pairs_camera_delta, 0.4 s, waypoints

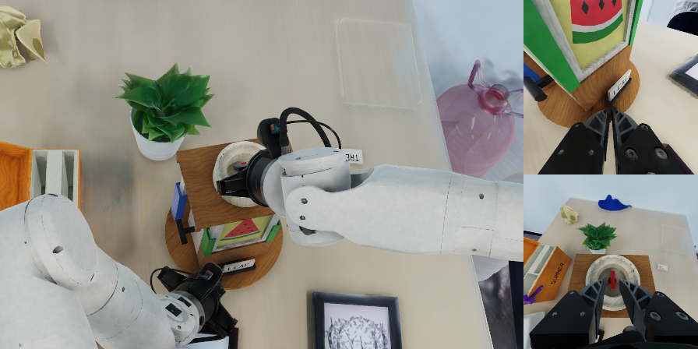R -14 0 1016, -32 -12 94, 94 -18 29, 20. L -81 188 1194, 29 -16 94, 80 59 -14, 0. Camera 1170, 19 -46 -87

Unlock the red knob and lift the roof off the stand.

R: position x=-1 y=+2 z=+2 rotation rx=-0.3 ry=-0.2 rz=-0.1 grip=-1 | L: position x=-3 y=+4 z=+1 rotation rx=-0.8 ry=-0.1 rz=+0.8
